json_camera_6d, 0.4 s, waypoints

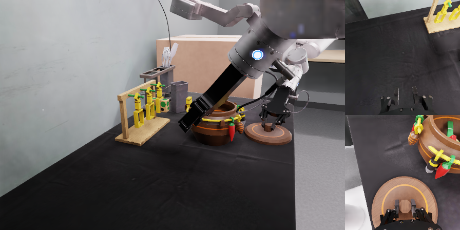R 315 30 802, -49 85 -21, -71 -25 66, 24. L 36 10 443, -50 61 62, 58 -30 76, 29. Camera 364, -2 -93 -37
{"right": {"position": [0.315, 0.030, 0.802], "rotation": [-0.503, -0.470, -0.725, -0.714, -0.247, 0.655], "gripper": 0.024}, "left": {"position": [0.036, 0.010, 0.443], "rotation": [-0.643, -0.737, 0.207, 0.584, -0.297, 0.756], "gripper": 0.029}}

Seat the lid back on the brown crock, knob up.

{"right": {"position": [0.315, 0.030, 0.802], "rotation": [-0.503, -0.470, -0.726, -0.714, -0.247, 0.655], "gripper": 0.000}, "left": {"position": [0.034, 0.013, 0.438], "rotation": [-0.662, -0.725, 0.191, 0.561, -0.311, 0.767], "gripper": 0.030}}
